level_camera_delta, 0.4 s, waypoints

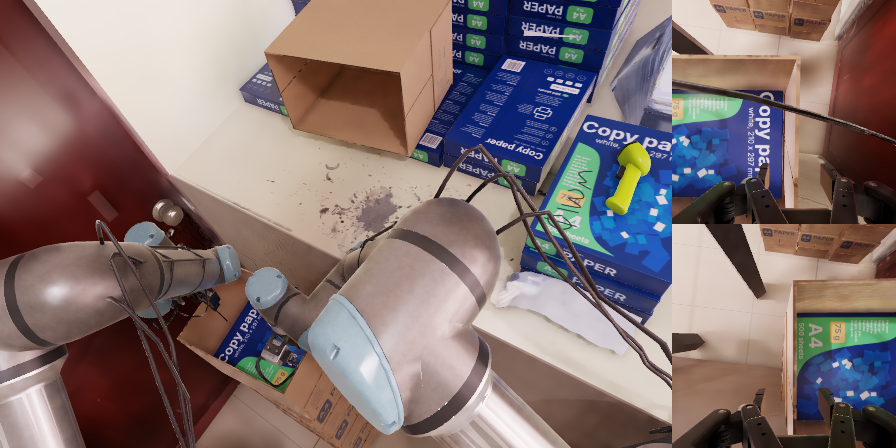R -284 1003 384, 0 100 -1, -89 1 46, 58. L -571 1004 532, -1 100 -1, -89 0 46, 57. Camera 846, -18 80 58, 98 22 0

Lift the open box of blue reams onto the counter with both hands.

R500510501500500500499 L500511500
